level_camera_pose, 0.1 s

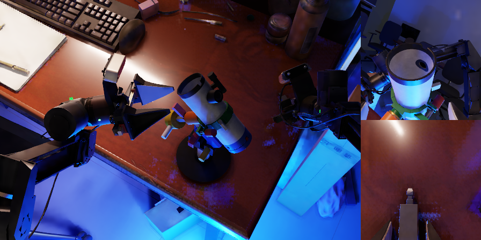R 251 866 517, -30 76 58, 90 3 42, 32. L -46 621 381, 98 -22 2, -7 -42 -90, 73. Camera 879, -3 88 48, 100 3 0
R563717379470576558590503542032 L489655345598478502493458410073

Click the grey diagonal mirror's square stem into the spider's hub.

R563717380471576558591503542034 L489655345598478502493458410074
